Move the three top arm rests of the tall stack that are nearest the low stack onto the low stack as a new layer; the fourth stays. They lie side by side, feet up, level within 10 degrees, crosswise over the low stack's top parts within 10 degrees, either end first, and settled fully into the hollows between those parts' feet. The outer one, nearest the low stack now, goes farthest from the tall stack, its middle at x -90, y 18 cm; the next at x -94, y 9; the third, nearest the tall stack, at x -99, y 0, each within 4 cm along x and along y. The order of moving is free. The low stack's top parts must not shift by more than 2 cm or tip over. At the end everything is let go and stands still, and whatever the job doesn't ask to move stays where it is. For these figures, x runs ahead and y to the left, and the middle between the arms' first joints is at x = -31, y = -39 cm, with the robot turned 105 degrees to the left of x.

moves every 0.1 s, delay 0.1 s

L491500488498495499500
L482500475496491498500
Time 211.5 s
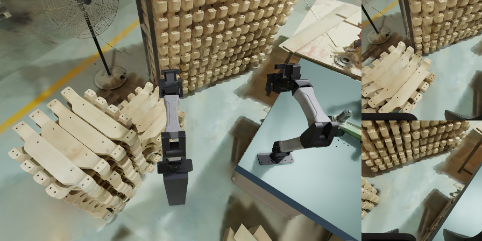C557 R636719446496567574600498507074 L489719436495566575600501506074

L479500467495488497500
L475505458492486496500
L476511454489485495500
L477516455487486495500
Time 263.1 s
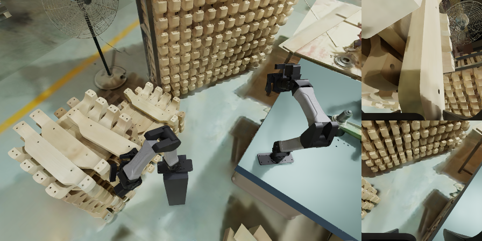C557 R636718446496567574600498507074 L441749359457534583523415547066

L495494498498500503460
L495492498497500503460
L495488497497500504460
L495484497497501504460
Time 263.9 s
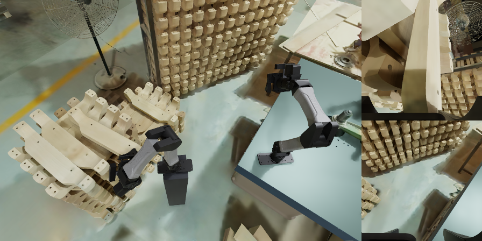C557 R636718446496567574600498507074 L441747359457535583522415548049

L500472512478500513460
L500477512481499511460
L500479514484498509460
L498481513485497508460
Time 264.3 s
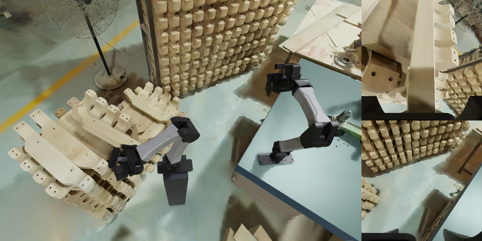C557 R636718446496567574600498507074 L442741361454551572535435568041

L495482512485497509490
L492484511485497510490
L489485510484497511490
L487484509484496513490
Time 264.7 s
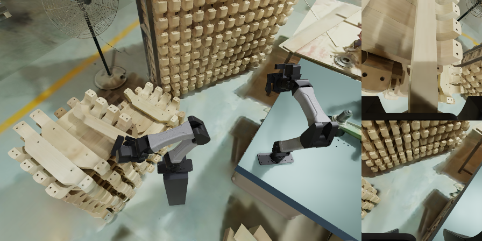C557 R636718446496567574600498507074 L445740366453564561539453579039

L485483509484496515490
L483484508483497515490
L481485508483497516490
L479487506484497516490
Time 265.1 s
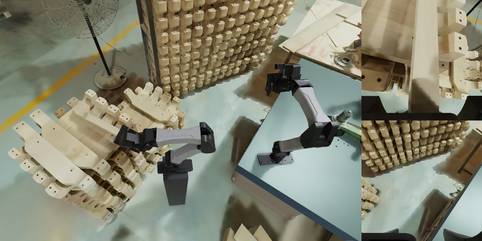C557 R636718446496567574600498507074 L446740369451571550542469585038

L478489505485496515490
L478489503489496514490
L477491502490496513490
L476493502489496513490
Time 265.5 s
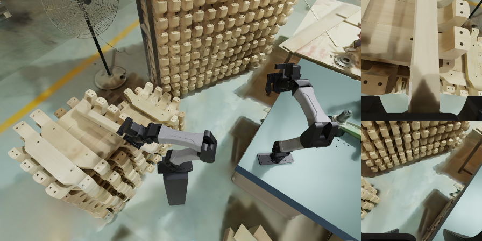C557 R636718446496567574600498507074 L445740371446575538546489588038

L476493501489495513490
L476493500493495512490
L477492499498494510490
L478492500500494509490
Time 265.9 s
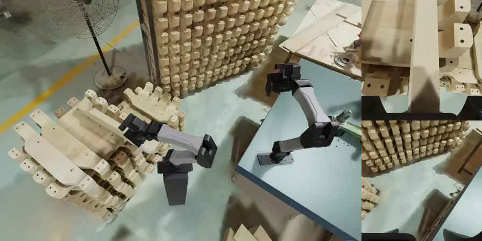C557 R636718446496567574600498507074 L445740372443576531549500587038

L478492500500494509490
L478492500500494509490
L478492499500495509490
L479492499500495509490
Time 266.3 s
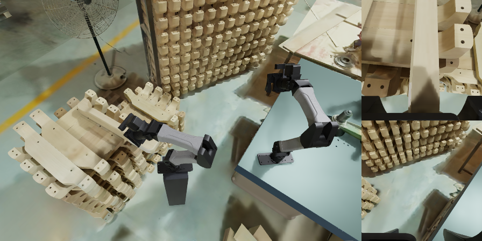C557 R636718446496567574600498507074 L445740372443576531548500588038

L480492499500496508490
L482492499500496508490
L483492499500497508490
L485492499500497507490
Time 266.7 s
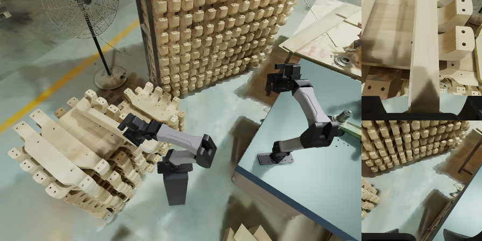C557 R636718446496567574600498507074 L443740373442576530547501588038

L485492499500497507490
L487492499500497507490
L489493498500498506490
L492493498500498505490
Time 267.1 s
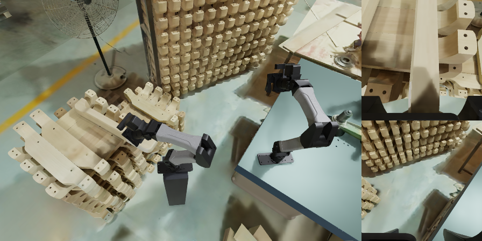C557 R636718446496567574600498507074 L442740373440574530546502589038

L494493498500499504490
L495494499500499504490
L495493499500499504490
L495494499500499503490
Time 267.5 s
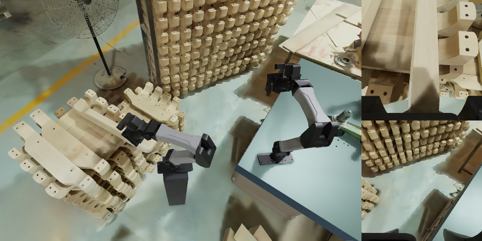C557 R636718446496567574600498507074 L441740373439574529546502589038

L496495499
L497495499
L498496499
L499496499
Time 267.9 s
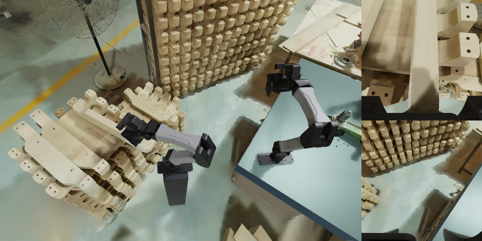C557 R636718446496567574600498507074 L440740373438573529545503589038

L499496499
L499496499
L499496499
L499496499
L499496499
L499496499
L499496499
L499496499
L499496499
L499496500500500501525
L499497500500500501525
L500497500501500501524
L509504504501503496505
L519514507501506491500
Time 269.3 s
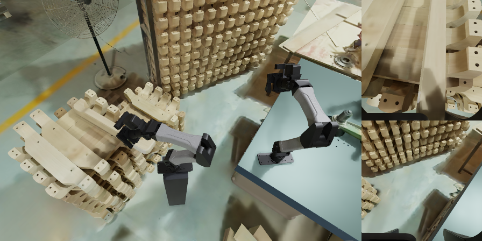C557 R636718446496567574600498507074 L434735371430567525540508591063

L520517506500506489500
L519517505500505489500
L518516504500505490500
L504512510501504490500
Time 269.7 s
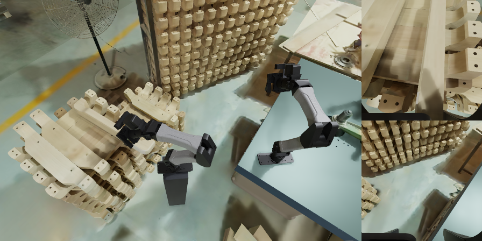C557 R636718446496567574600498507074 L435735371430567526540507591062

L489507516502504490500
L484502515502502493500
L474498518502501496500
L468495519
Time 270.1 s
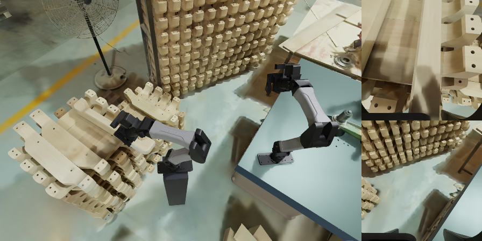C557 R636718446496567574600498507074 L433738374438573528544503590062

L464491520503500502500
L459492522503501503500
L457494523503500503500
L456494524503500503500
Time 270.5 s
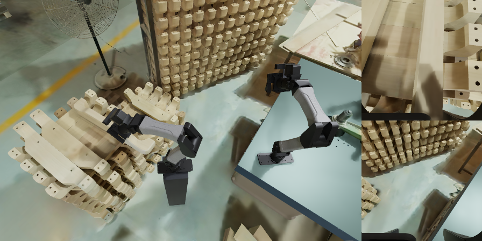C557 R636718446496567574600498507074 L423737379440575528544502590062

L455495525503500503500
L454495524502500504500
L462495520502500504500
L467496518502500503500
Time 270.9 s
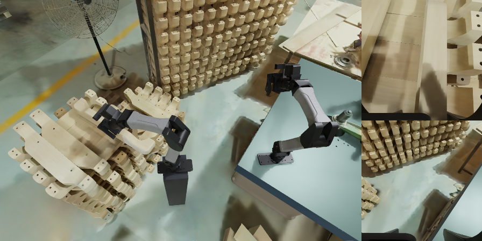C557 R636718446496567574600498507074 L411737385440574529544501590062

L470497516501500503500
L477497512
L485499508
L491500504501499501460
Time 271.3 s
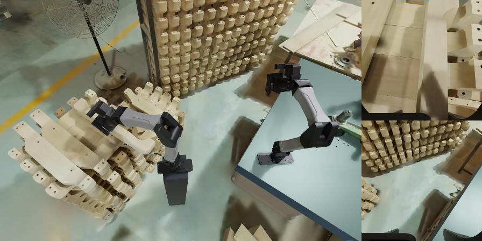C557 R636718446496567574600498507074 L404737389439573530545501590062

L492499504501499501460
L491499500500498502460
L490500498500497502462
L491500499500498502463
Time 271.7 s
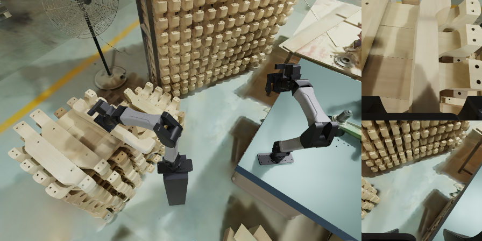C557 R636718446496567574600498507074 L405737391440573532546499589038

L491499499500498502463
L490483501
L490466503
L490451505
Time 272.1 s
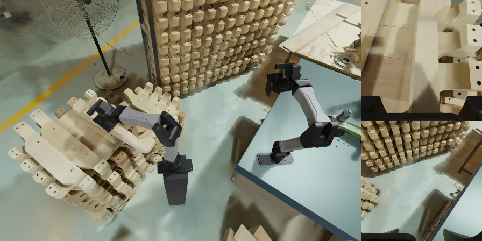C557 R636718446496567574600498507074 L404737392441574531546499589037

L492436507501499505490
L495424518503502509490
L495431516504502512490
L496427527507504514490
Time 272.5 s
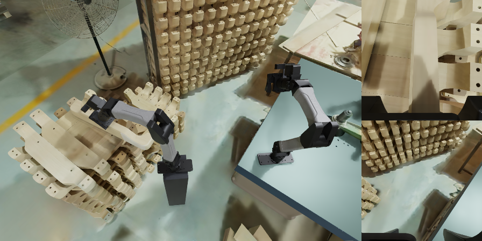C557 R636718446496567574600498507074 L403731392449582525545501589037

L498430539508507514490
L496437535509506514490
L498438539510507515490
L500439539510506515490
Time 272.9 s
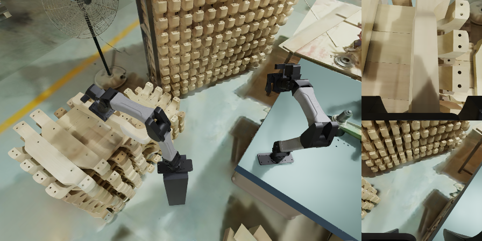C557 R636718446496567574600498507074 L404724399452583526550502587037

L503440544510506514490
L507441550511506515490
L512443556512508514490
L520447559512508513490
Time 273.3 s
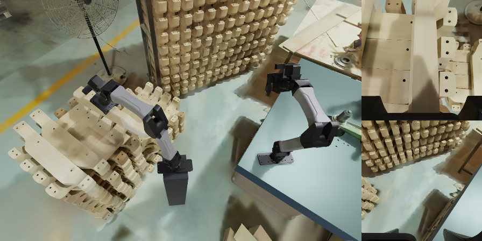C557 R636718446496567574600498507074 L405721406451584525550504586037

L523451558512506512490
L521452552512502512490
L509451532512498513490
L504449529512496514490
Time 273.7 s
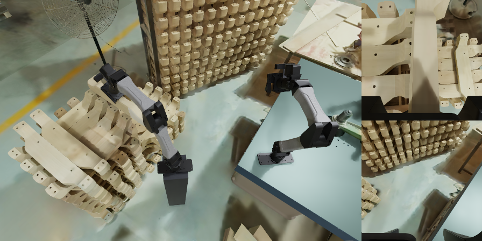C557 R636718446496567574600498507074 L416721426457585531561502579037

L505448532513496515490
L508447538513495515490
L505448533514496515490
L511453538515498513490
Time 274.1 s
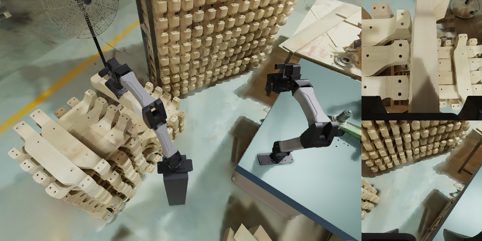C557 R636718446496567574600498507074 L419720433455585528559505581037

L512457538515498512490
L510459538515497512490
L508467539516497511490
L506472540517497511490
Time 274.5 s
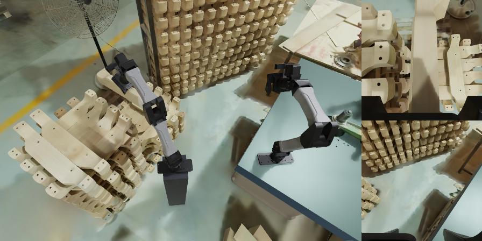C557 R636718446496567574600498507074 L425723444456585528560504580037

L502473539519497511490
L497479540520496511490
L494486542521496510490
L492491544522496510490
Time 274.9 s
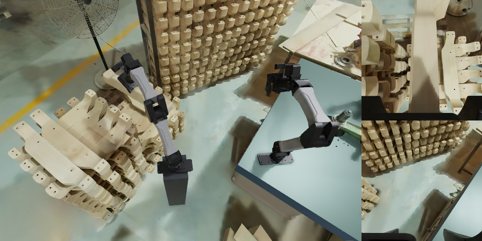C557 R636718446496567574600498507074 L430730451458586529559502581037

L491480539521497511490
L492478542522498511490
L493476546524498511490
L493478550526498511490
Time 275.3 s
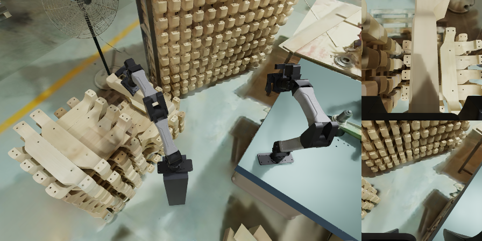C557 R636718446496567574600498507074 L431743455459587528557500582037

L493472546524499511490
L493476547524499509490
L494478548524499509490
L494482550525499508490
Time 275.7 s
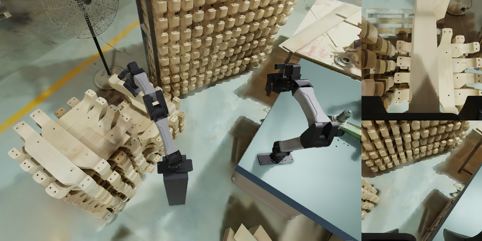C557 R636718446496567574600498507074 L432752461459586531556497583037

L494473546524500508490
L494475546525500508490
L494476546526501507490
L493480549528501507490
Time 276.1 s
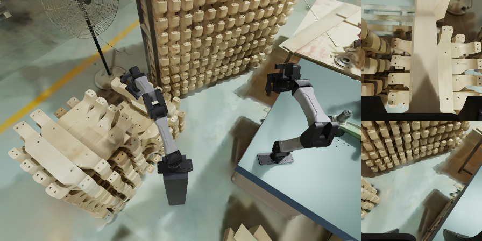C557 R636718446496567574600498507074 L433763465460586532554495584037

L490485549528502506490
L489488548528502506490
L487488546528502506490
L487472545528502507490
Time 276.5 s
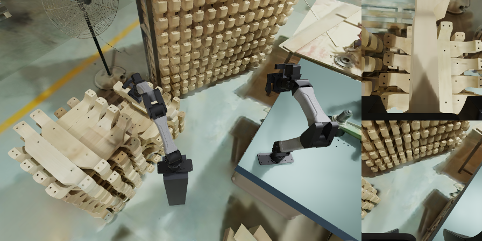C557 R636718446496567574600498507074 L434778467462586535554490583037

L484469546529502507490
L480469548530502507490
L476473550531501508490
L477466548530501508490
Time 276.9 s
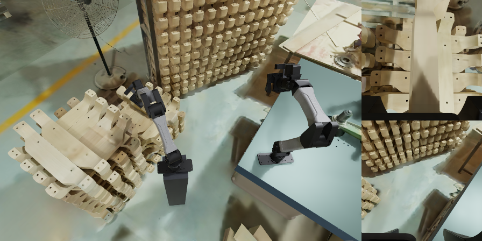C557 R636718446496567574600498507074 L434789467465585538555486583037

L479471546529501507490
L481474546528502506490
L480479549530503506490
L481469549529503507490
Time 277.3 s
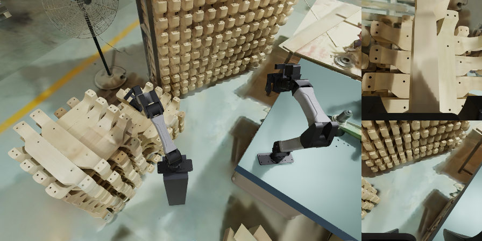C557 R636718446496567574600498507074 L432801467465584541553482583037

L481469549529503507490
L480469550529503506490
L478473555531503507490
L478463555530503507490
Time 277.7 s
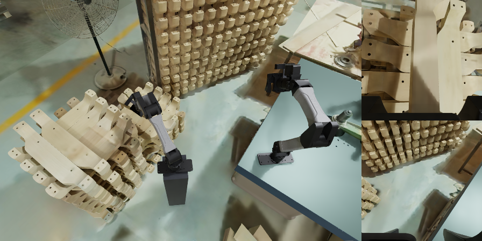C557 R636718446496567574600498507074 L432812467468584543553479582037

L480449553529502508490
L480435554528502508490
L479426558529503509490
L479425559529503510490
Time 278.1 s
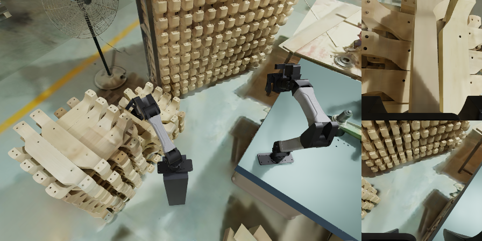C557 R636718446496567574600498507074 L431821465469584544552476582037

L480426557528503510490
L480428554526502510490
L480431549524502510490
L480434544521501510490
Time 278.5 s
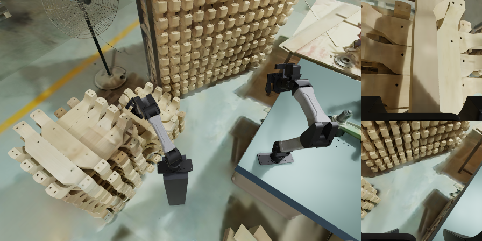C557 R636718446496567574600498507074 L431820469470581550553470580037

L481437540519501510490
L480456537519500508490
L479478533518500507490
L482499527516500505490
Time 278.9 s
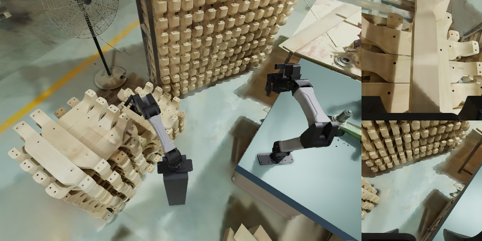C557 R636718446496567574600498507074 L430814474469577556554466577037

L485522518513500502490
L489546509510499499490
L493558501506499498490
L499570493503499496490
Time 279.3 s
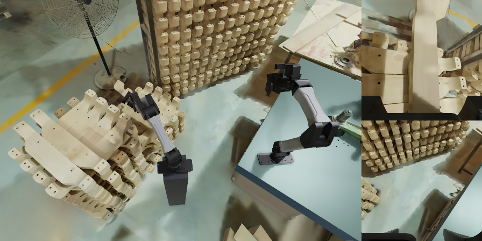C557 R636718446496567574600498507074 L424810484466563569556455569037

L502574490502499494490
L502559495504499495490
L500552500507499497490
L497546505510500498490
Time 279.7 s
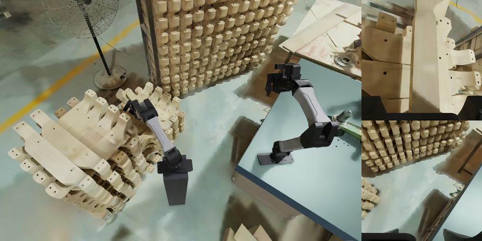C557 R636718446496567574600498507074 L425829480469568567552453571037

L495541512513500499490
L496538512513500499490
L502533511513499498490
L509531512512500496490
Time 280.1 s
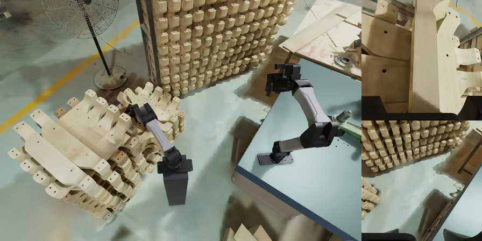C557 R636718446496567574600498507074 L424839482470564571550448569037

L517527518513500494490
L523524523514501492490
L528519527515501492490
L533515529515502492490
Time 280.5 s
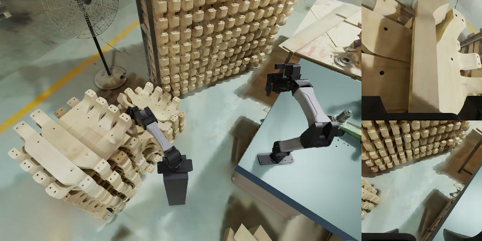C557 R636718446496567574600498507074 L422844486470560574545441567037

L538514528514503492490
L537514521512504493490
L538514518511505493490
L537514516510505494490
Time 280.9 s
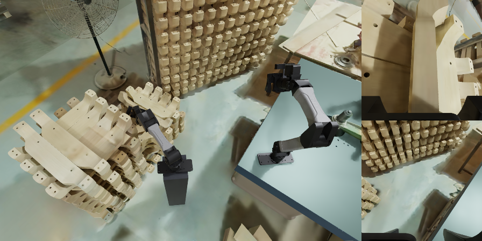C557 R636718446496567574600498507074 L424845492470556577541434563037

L535514516510505494490
L536514515510506494490
L536514515510506494490
L537514514509506494490
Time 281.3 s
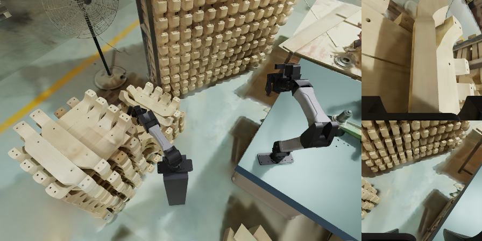C557 R636718446496567574600498507074 L425845495471553579540431561037

L537514513508506494490
L536514510507506495490
L534514508506506495490
L533514506506506496490
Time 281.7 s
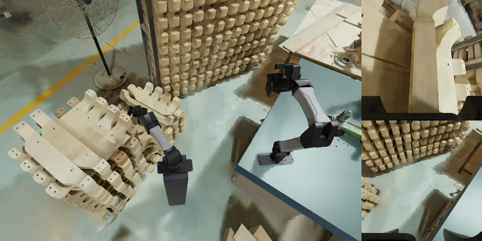C557 R636718446496567574600498507074 L426846497472551581538428558037

L532514505505506496490
L532513505505506496490
L532513505505506496490
L530513504505506497490
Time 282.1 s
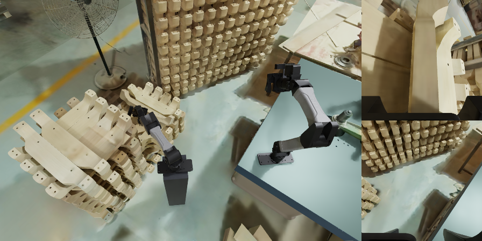C557 R636718446496567574600498507074 L427846498472550582537427557037

L527512502504506498490
L523511499502506499490
L517510497501505500490
L512510496500504500490
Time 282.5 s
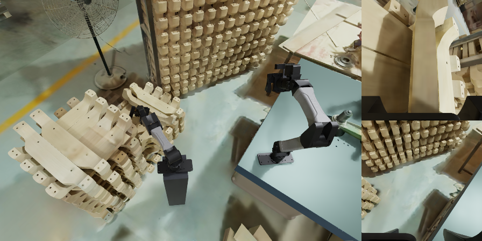C557 R636718446496567574600498507074 L432846500475548584536424554037

L507509494
L504508494
L502508494
L501508494
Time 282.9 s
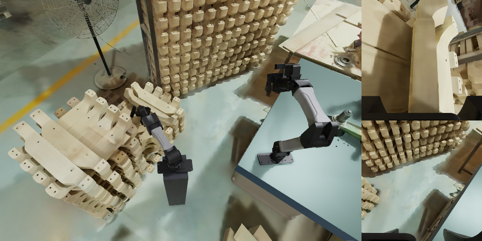C557 R636718446496567574600498507074 L434847501477547585537423552037

L501508494
L501507495
L500507495
L499507496
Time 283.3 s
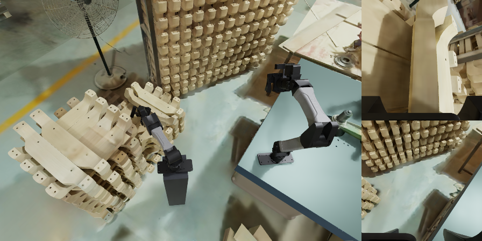C557 R636718446496567574600498507074 L434847500478546586537422551037

L499507496
L499506496
L499506496
L499506496
L499506496
L499506496
L499506496
L499506496
L499506496
L499505497
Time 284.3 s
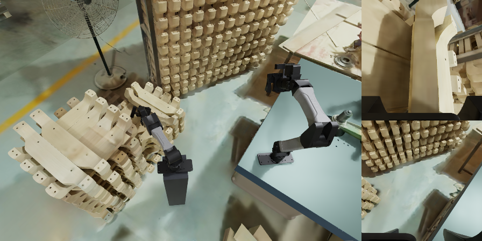C557 R636718446496567574600498507074 L434847500478546586537422551037

L499505497
L499505497
L499505497
L499505497
L499505497
L499505497
L499505497
L499505497
L499505497
L499504497
L499504497
L500498499499499500518
L500492500499499500518
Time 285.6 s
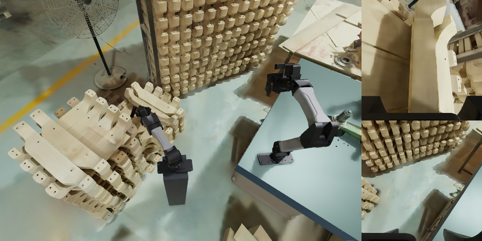C557 R636718446496567574600498507074 L434847500478546586538423551037

L494492492498499500519
L486490485496497497500
L476480485498495497500
L468476484499494496500
